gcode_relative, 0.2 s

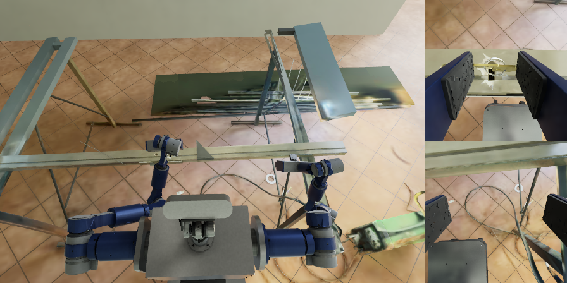R 388 -400 1151, 50 3 -86, -3 -100 -5, 86. L 491 175 1159, 45 2 -89, 5 -100 1, 40. Camera -114 -23 2165, 53 -2 -84, -2 -100 1

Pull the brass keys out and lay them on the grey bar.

T2 G91 G1 X-3.1 Y11.9 Z4.2 A0.3 B-6.0 C0.1 S0.0
